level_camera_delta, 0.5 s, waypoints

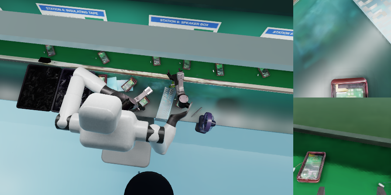R 189 1234 485, -15 28 95, 99 0 16, 71. L -54 1300 259, 27 94 22, 64 0 -77, 71. Camera 1336, -1 97 23, 100 1 0

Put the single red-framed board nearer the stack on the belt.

L502512498500500500500
